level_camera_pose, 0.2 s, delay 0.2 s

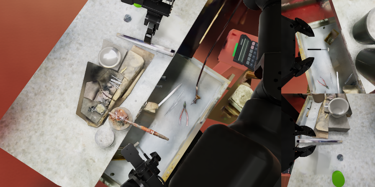R 38 797 403, -10 99 -12, 35 15 92, 40. L 11 939 -112, -9 99 11, 77 0 63, 90. Camera 875, 0 98 20, 100 0 0
R509699351490599488535515592040 L503735222491599511577500563090

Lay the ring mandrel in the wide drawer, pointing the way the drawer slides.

R509709350490599487535516592040
